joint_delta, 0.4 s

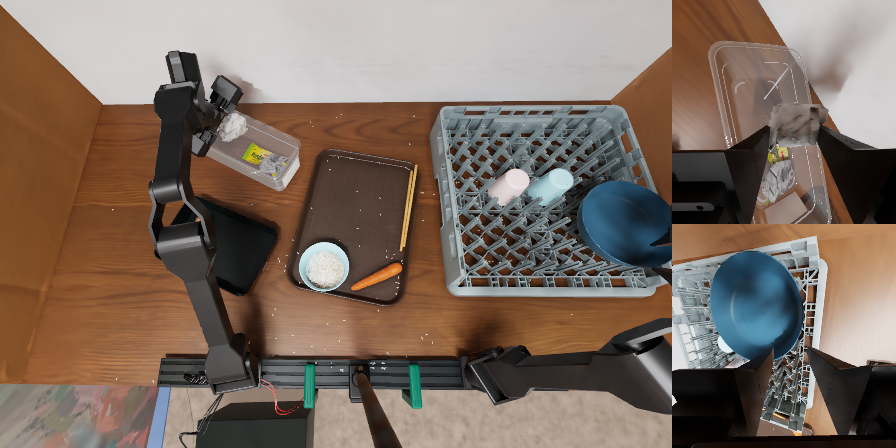R joints -61 100 96 -75 -13 30, 210 -548 214, 29 -6 -96, -96 -1 -29, 40. L joints 10 137 129 -50 1 -46, 585 345 142, 53 7 -85, 71 -58 40, 45. Camera 63 38 798, 35 2 -94, 0 -100 -2

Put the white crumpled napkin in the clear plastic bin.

R500500500500500500501 L491537518521463491486
